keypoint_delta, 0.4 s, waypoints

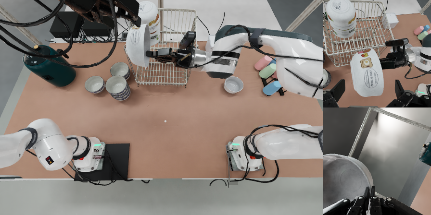R -58 406 391, -98 -19 2, -17 89 42, 6. L -100 240 335, 40 83 39, 90 -28 -34, 89. Camera 936, -1 93 36, 100 2 0

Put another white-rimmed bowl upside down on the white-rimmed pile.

R484498508501500507502489501 L489511500509492500502505495
